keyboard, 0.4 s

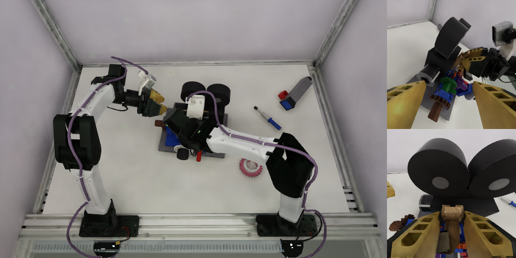R -4 791 515, 10 51 85, 99 0 -11, 34. L -127 781 551, 93 37 3, 22 -48 -85, 80. Camera 966, -2 87 49, 100 2 0

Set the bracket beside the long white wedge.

R> d2 f9 s1 k1 l1 x34
